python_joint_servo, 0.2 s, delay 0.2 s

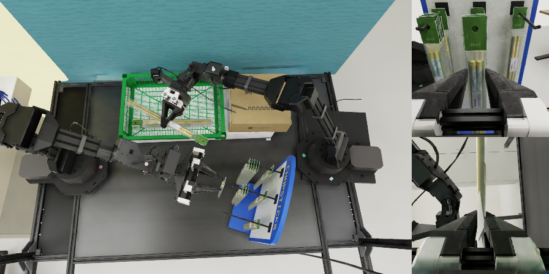R joints -22 40 -26 83 85 -12, 75 119 230, -85 52 -13, 11 -8 -99, 3. L joints -12 2 34 12 -35 -9, -126 -39 280, -32 -95 -1, -95 32 -1, 21. Camera -251 1 1032, 33 -1 -95, -4 -100 0
right.servo_j([-0.386, 0.691, -0.451, 1.455, 1.481, -0.213])
right.gripper.move(0.003)
left.servo_j([-0.204, 0.028, 0.592, 0.204, -0.619, -0.149])
left.gripper.move(0.021)

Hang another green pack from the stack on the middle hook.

right.gripper.move(0.000)
left.servo_j([-0.208, 0.039, 0.582, 0.205, -0.623, -0.144])
left.gripper.move(0.000)
